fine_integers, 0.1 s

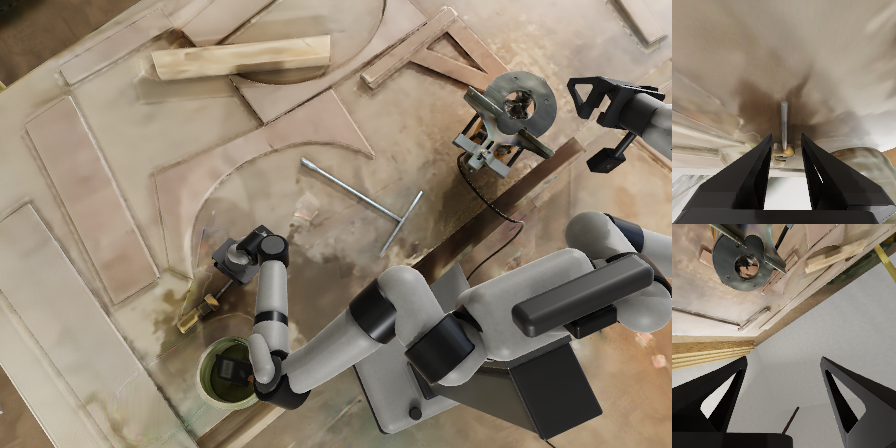R 278 -254 533, 78 4 -62, 29 86 42, 89. L 305 448 32, -18 33 -93, -88 -47 1, 35. Camera 69 322 1410, 18 -10 -98, -40 -92 2
27780,-25380,53257,5772,21880,3322,8907,30500,44843,3163,-24953,14955,4922,3480

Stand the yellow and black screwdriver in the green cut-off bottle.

27780,-25380,53257,5772,21880,3322,8896,30773,44838,1953,-24805,15025,4818,3600
